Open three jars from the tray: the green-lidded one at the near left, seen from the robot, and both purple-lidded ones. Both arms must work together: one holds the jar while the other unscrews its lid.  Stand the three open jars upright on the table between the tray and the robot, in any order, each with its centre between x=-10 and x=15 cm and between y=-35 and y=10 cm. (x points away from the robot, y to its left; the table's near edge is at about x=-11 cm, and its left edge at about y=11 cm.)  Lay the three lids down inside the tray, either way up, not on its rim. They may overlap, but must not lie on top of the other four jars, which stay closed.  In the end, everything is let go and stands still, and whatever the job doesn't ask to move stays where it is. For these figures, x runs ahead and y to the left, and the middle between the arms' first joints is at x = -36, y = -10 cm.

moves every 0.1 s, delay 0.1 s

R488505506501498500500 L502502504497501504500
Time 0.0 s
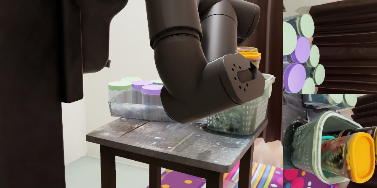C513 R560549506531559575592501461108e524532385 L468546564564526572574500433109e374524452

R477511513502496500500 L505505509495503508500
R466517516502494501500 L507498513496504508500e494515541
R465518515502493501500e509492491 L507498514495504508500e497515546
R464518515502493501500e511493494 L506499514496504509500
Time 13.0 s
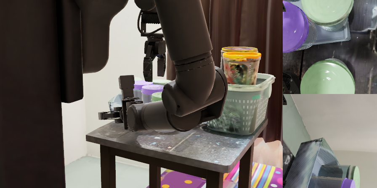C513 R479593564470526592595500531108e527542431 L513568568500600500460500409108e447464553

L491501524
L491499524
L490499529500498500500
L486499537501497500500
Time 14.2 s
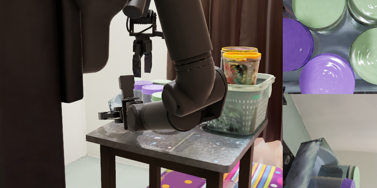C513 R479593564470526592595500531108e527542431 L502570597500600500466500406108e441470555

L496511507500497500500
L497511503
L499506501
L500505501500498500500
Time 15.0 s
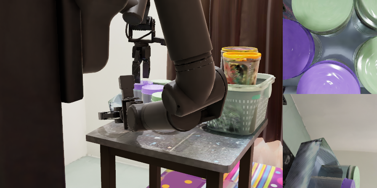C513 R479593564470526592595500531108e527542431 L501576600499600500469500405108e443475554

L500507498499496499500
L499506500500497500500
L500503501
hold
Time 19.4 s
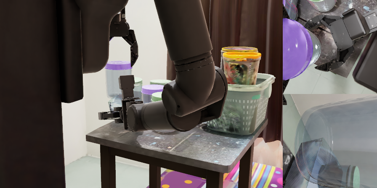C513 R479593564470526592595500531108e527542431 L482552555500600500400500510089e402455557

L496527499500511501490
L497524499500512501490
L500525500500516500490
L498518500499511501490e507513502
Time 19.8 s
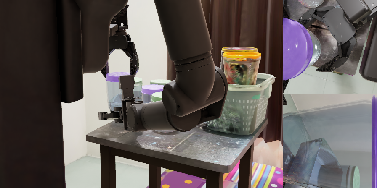C513 R479593564470526592595500531108e527542431 L482563555501600501405501530089e406458558

L497514500499512501490e506511502
L501515500500516500490
L500511500500510500490
L499509500500511500490
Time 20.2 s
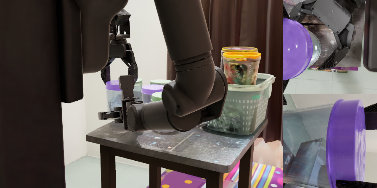C513 R479593564470526592595500531108e527542431 L482569555500600500412500547089e410462559

L499510501500516500490
L499508500500511501490
L498507501500511501490
L499507500500516500490
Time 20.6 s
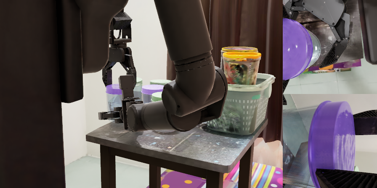C513 R479593564470526592595500531108e527542431 L482573555500600500422500562089e414463559

L499505500500511501490
L499505500500512501490
L499506501500517500490e507505500
L499506500500514500490e506507500
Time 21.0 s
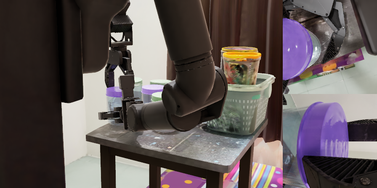C513 R479593564470526592595500531108e527542431 L481575555500600500437500577089e417463559

L501506499500510500490
L501504499500506500490
hold
hold
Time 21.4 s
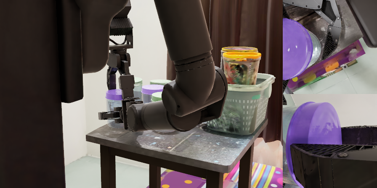C513 R479593564470526592595500531108e527542431 L481577555500600500447500585089e419465559

hold
R500500500500500500460
R500500500500500500460
R500500500500500500460
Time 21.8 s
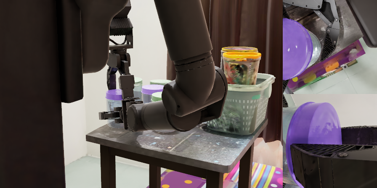C513 R479593564470526592595500531094e527542431 L481577555500600500447500585089e419465559

R500500500500500500476
R502500500500500500481
R502500500500500500481
R501500500500501500481
R500500500 L499500499500492500490
R498500499 L499500499500485500490
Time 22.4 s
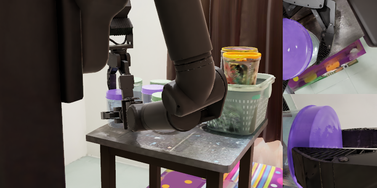C513 R479593564470526592595500531081e527542431 L481577556500600501445499584089e419465559

R498501499 L500500499499477500490
L500501499499472500490
Re507498504 L500501499500470499490
Re508498505 L500501499500470499490
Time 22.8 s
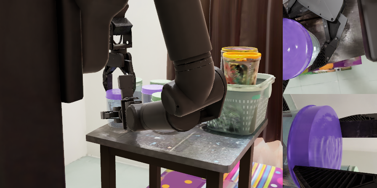C513 R479593564471526592595500530081e527542431 L481577556499600500420499560089e414467559

L501500499500471500490
L501500499500471500490e483515498
L500500499500471500490e484517498
L500500498500470499490
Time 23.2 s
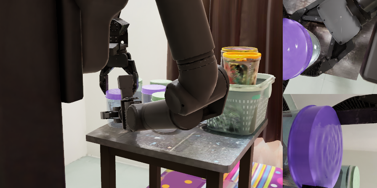C513 R479593564471526592595500530081e529542432 L481577556499600500402499519089e407471559

L501500499501471499490
Re506498504 L501500499500471500490
Re507498505 L501500500500471500490
L501500500500471500490
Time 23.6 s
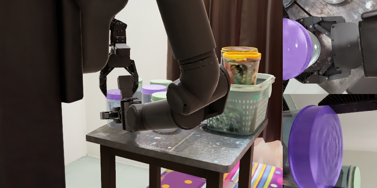C513 R478593563471526592595500530081e529542432 L481577555500600500403499475089e405476558

L501500500500471500490
L501500500501471500490
R501500500 L502498500501476500490e505520497
R501501500 L502497500500481499490e503518497
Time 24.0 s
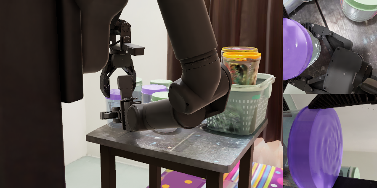C513 R478593563470526592595500531081e530541433 L481577555499600500422499437089e407481558

R501503500 L501495499500490499490
R500504500 L501492500
R500502501e504498506 L500488501
R500500501e505498506 L500486501
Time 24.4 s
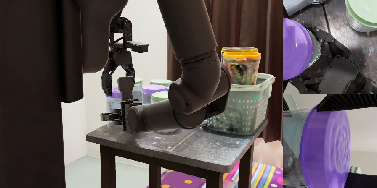C513 R479594563471526592595500531081e530541433 L481575555500600500430500428089e407484558

L500487501
L500489502
L500491502
L500491502
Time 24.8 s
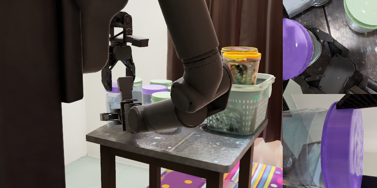C513 R478594563470526592595500531081e531541434 L482571555500600500430499428089e407481558

L499491502
L500491503
L500493503
Re504498504 L500496502
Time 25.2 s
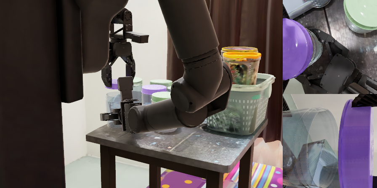C513 R479594563470526592595500531081e531541435 L482568555500600500430499428089e407480558

Re504498504 L499498501
L499498501
L499499502
L500499502
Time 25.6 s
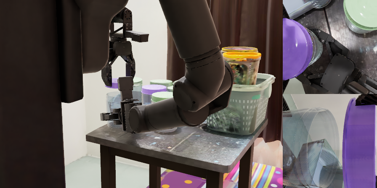C513 R479594563470526592595500531081e532540435 L481567555500600500430500428089e407479558

L500499502
L500499502
L499499502
L499499502
L500499502
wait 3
R500501500500500500527 L503498515500502500490
R500501500500500500527 L506498528500504500490
R500500500500499500523 L506498537501504500490
R499500500500499500510 L505498537501505500490
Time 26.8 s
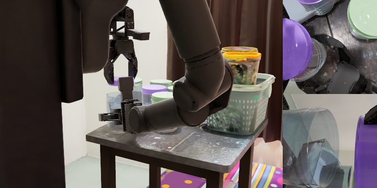C513 R479594563470526592595500531102e532540435 L484566562500600499427499432089e406478558

L506498538501505500490
L503499524
R502501492 L503499524501503501490
R505501484 L506499529500506501490
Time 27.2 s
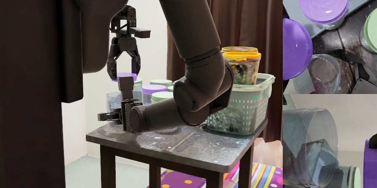C513 R479594563470526592595500531108e533540435 L486565574500600500423500436089e407476559

R506501479 L507498538500505500490
R503501486 L503499524
R504500481 L503505523501503500490
R507498473 L506511528501507500490
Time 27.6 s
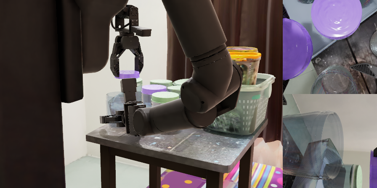C513 R481594557470526592595500531108e537540430 L488565585500600500419500442089e411475559

R509501469 L504513530500506501490
R507501474 L501524517
R505499478 L499534506e509522497
R505499479 L497540498500502501490e507525496
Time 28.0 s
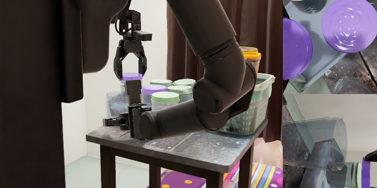C513 R485593547470526592595499531108e542538422 L490571595500600501415500447089e417479559

R505500480 L499540497
R505501480 L500539498
R502500487 L498526498
R501500490 L497522498
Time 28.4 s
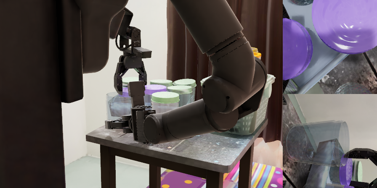C513 R488593540470526592595499531108e545536416 L490586594500600500414500448089e420487557

R501499490 L499522500
R501501492 L498517498
R501501493 L498514498
R501499492 L499515500
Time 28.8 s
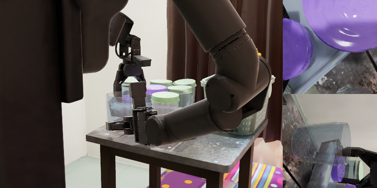C513 R489593537470526592595500531108e546535414 L490592594500600500415500448089e422490556

R501500493 L499516498
R499501497 L498515499
L499509499
L498508499
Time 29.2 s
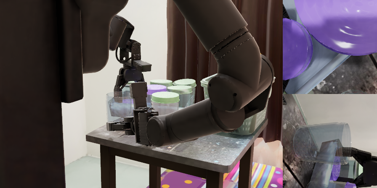C513 R489592535470526592595500531108e547534413 L490597595500600500415500448089e424493555

L499508499
L499507499
L499507499
L499508499
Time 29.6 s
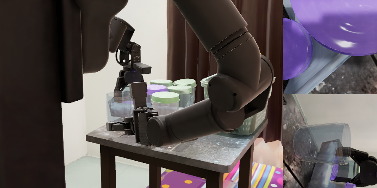C513 R489593535470526592595500531108e546534413 L490599595500600500415500448089e425494555

L498509498
L498509498
L499506499
L499503499
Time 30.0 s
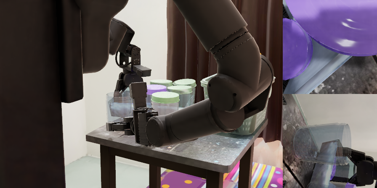C513 R489593535470526592595500531108e546534413 L490601595500600500415500448089e426495554

L499502499
L499502499
L499502499
L499502499
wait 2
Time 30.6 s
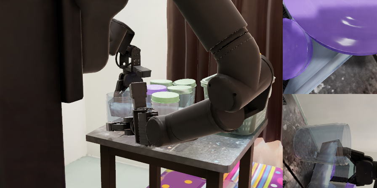C513 R489593535470526592595500531108e546534413 L490602594500600500415500448089e426495554

hold
L500499500500500500520
L500499500500500500520
L500484500500500500517
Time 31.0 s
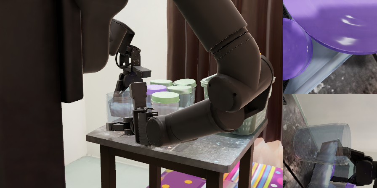C513 R489593535470526592595500531108e546534413 L490602594500600500414500448095e426495554

L500470500500500500508
L501452503
L503443502
L505438501500499498500
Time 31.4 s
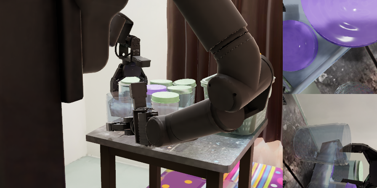C513 R489593535470526592595500531108e546534413 L489589594498600500414499448108e421489557

L505438500500498499500
L516458493501496499500
L528477485501494499500e511500500
L530487478499495500500e517505498
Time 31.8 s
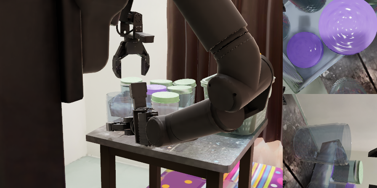C513 R489593535470526592595500531108e546534413 L493570593499600501417500444108e418480559

L531494478499494499500
L530498478500493499500
L523500481500496499500
L519502485499495500500
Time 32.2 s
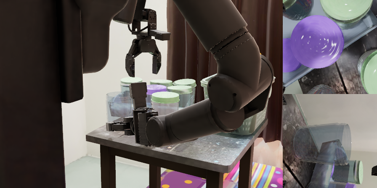C513 R489593535470526592595500531108e546534413 L504568584500600501422500437108e427482557

L519503487499492500500
L514502489500495500500
L509505493500495500500
L508509495500492500500
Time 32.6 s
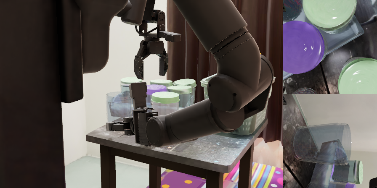C513 R489593535470526592595500531108e546534413 L511569580499600501428500431108e433484556

L506507494499495500500
L503507496499495499500
L502508499500492499500
L501506498499494500500
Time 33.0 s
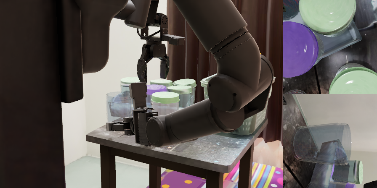C513 R489593535470526592595500531108e546534413 L513572579500600501434500425108e436486555

L501505498499495500500
L501505500500492500500
L501505498500495500500
L501504499499495500500
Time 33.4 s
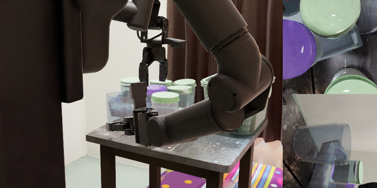C513 R489593535470526592595500531108e546534413 L513575578500600501441500419108e438489553

L500505500499492500500
L500506499500491500500
L500507498500491500500
L500504499499494500500
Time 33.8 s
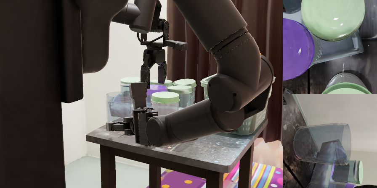C513 R489593535470526592595500531108e546534413 L513577578499600501450500414108e440490552

hold
hold
hold
hold
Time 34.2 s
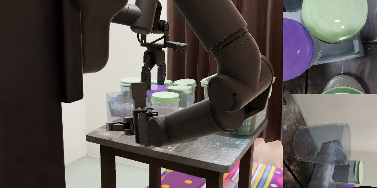C513 R489593535470526592595500531108e546534413 L513578578499600500453500412108e441491552

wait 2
L500500500500500500462
L500500500500500500462
L500500500500500500467
L500500500500500500482
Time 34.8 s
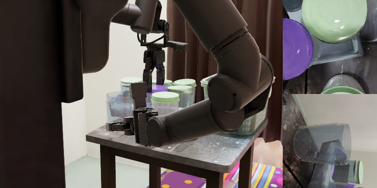C513 R489593535470526592595500531108e546534413 L513578578500600500453500412089e441491552

L500500500500500500482
L500500500500500500482
L499492501
L498483501
L498470504501504499490
L498462505501508499490
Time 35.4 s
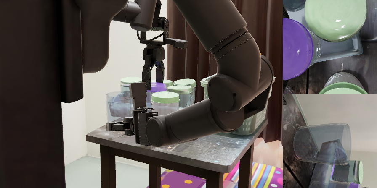C513 R489593535470526592595500531108e546534413 L512574578499600499452499412089e439489553

L497457505501514500490
L497455505501518500490
L496454507502519499490
L495454507502518499490
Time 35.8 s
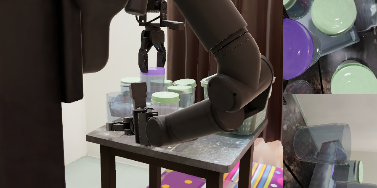C513 R489593535470526592595500531108e546534413 L511557578499600499435498424089e433479557

L493459497501518499490
L491463488501519499490
L489478477501518500490
L489490471501517500490
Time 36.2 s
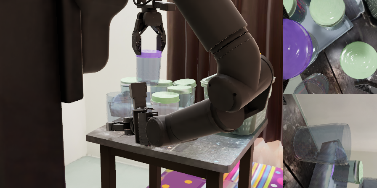C513 R489593535470526592595500531108e546534413 L508542575500600499417499444089e425470559

L491498475500513500490
L490499475501512500490
L489498470501514500490
L492499474500512500490
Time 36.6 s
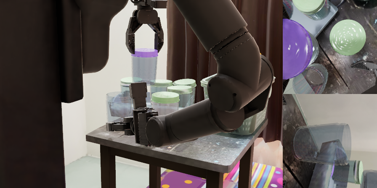C513 R489593535470526592595500531108e546534413 L503541563499600500408499461089e419469559

L491499476500512499490
L489499471501515499490
L491499475501513500490
L492499475501513500490
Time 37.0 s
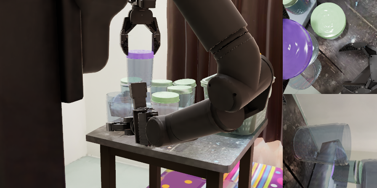C513 R489593535470526592595500531108e546534413 L500541552500600500402500479089e415468559

L489499471501514500490
L491499475500512500490
L491499476500512500490
L489499471500514500490
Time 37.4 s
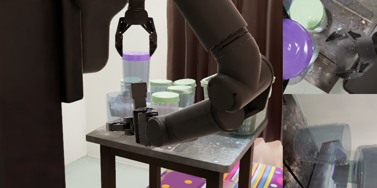C513 R489593535470526592595500531108e546534413 L496541541500600500400500497089e413468559

L490499474500512500490
L491508478501513500490
L491517476501516499490
L492515480500512500490
